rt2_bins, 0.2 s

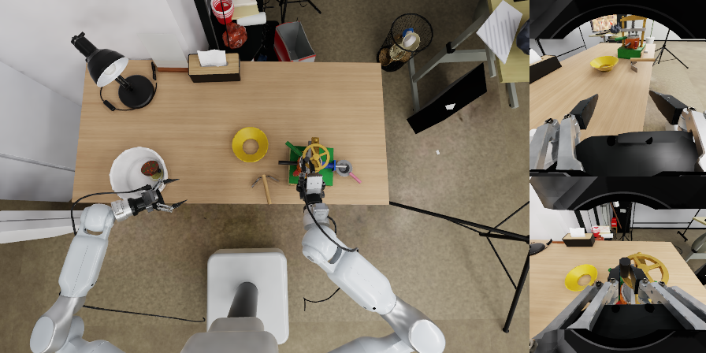R 637 -256 258, 90 3 -44, 4 -100 0, 18. L 555 211 118, 35 -86 -37, -92 -38 0, 89. Camera 474 -110 1127, 13 0 -99, -2 -100 0

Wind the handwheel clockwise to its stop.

0 137 129 128 128 128 128 255 128 128 128 128 128 128 29
